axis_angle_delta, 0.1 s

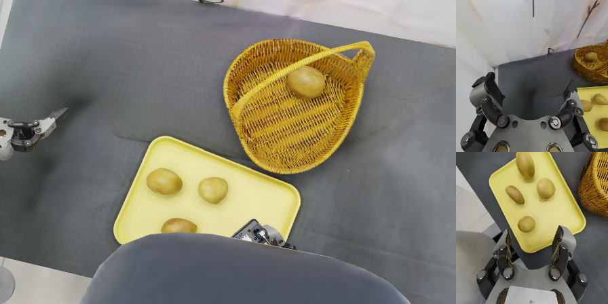R 187 -19 97, 32 58 -75, 80 -59 -12, 88. L 350 357 229, 93 -23 -28, -24 -97 0, 121. Camera 191 13 1034, 16 4 -99, 23 -97 0

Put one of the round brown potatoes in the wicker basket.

right position: -0.9 0.3 -0.2; rotation: 0.25 0.89 0.38 1.1; gripper: 8.8
